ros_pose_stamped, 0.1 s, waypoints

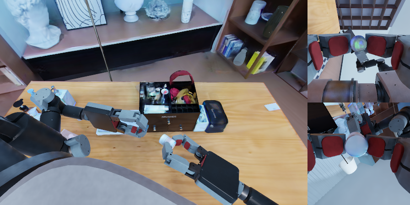R 296 103 265, 16 99 0, -84 14 52, 5. L 313 172 273, 22 -98 0, -3 0 100, 0. Base. Head 27 52. Camera 73 36 790, 55 28 -79, 45 -90 -1
right_pose: {position: {x: 0.2955, y: 0.1025, z: 0.2651}, orientation: {x: -0.294, y: 0.643, z: 0.586, w: 0.395}}
right_gripper: {position: 0.0047}
left_pose: {position: {x: 0.3133, y: 0.1720, z: 0.2728}, orientation: {x: 0.702, y: 0.067, z: 0.091, w: 0.703}}
left_gripper: {position: 0.0000}
base: {forward: 0.0000, left: 0.0000, turn_left: 0.000}
head: {pan: 0.465, tilt: 0.901}

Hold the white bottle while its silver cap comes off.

right_pose: {position: {x: 0.2957, y: 0.1023, z: 0.2657}, orientation: {x: -0.294, y: 0.642, z: 0.590, w: 0.392}}
right_gripper: {position: 0.0000}
left_pose: {position: {x: 0.3181, y: 0.1834, z: 0.2380}, orientation: {x: 0.755, y: 0.013, z: 0.114, w: 0.646}}
head: {pan: 0.460, tilt: 0.899}
